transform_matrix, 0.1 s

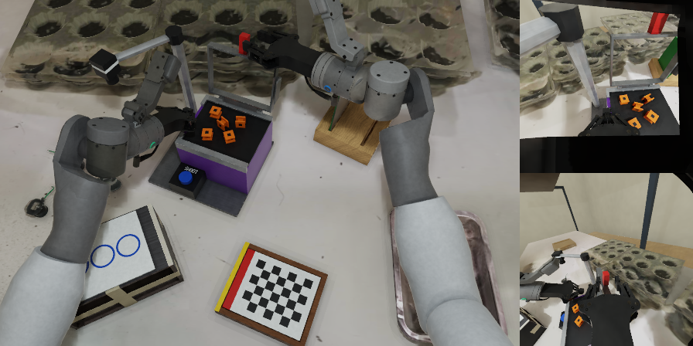R 683 13 276, 63 76 -14, 76 -65 -10, 35. L 639 155 132, 74 -34 -58, -42 -91 0, 0. Camera 125 21 752, 51 -1 -86, -3 -100 0
right matrix: 0.166 0.757 0.632 0.683 0.043 -0.646 0.762 0.013 0.985 -0.100 -0.140 0.276; gripper: 0.035
left matrix: 0.521 -0.424 0.741 0.639 -0.248 -0.906 -0.344 0.155 0.817 -0.005 -0.577 0.132; gripper: 0.000

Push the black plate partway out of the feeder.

right matrix: 0.017 0.749 0.662 0.643 0.184 -0.653 0.735 -0.013 0.983 0.109 -0.149 0.289; gripper: 0.034
left matrix: 0.524 -0.423 0.739 0.639 -0.246 -0.906 -0.344 0.153 0.815 -0.001 -0.579 0.132
